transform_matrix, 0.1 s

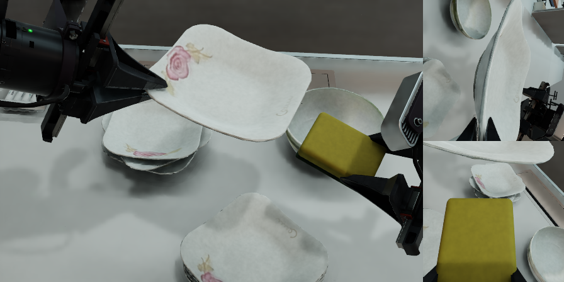R 307 -160 228, 48 75 -46, 87 -45 19, 47. L 328 60 298, 38 -77 -51, 15 -50 85, 8. Camera -25 -28 609, 67 5 -74, 8 -100 0
right matrix: 0.062 0.874 0.483 0.307 0.495 -0.447 0.745 -0.160 0.867 0.193 -0.460 0.228; gripper: 0.047
left matrix: 0.914 0.154 0.376 0.328 0.400 -0.496 -0.770 0.060 0.068 0.855 -0.515 0.298; gripper: 0.008

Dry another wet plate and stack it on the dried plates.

right matrix: -0.100 0.838 0.536 0.327 0.398 -0.460 0.794 -0.145 0.912 0.293 -0.287 0.245; gripper: 0.002
left matrix: 0.904 0.181 0.386 0.330 0.426 -0.422 -0.800 0.062 0.018 0.888 -0.459 0.312; gripper: 0.000
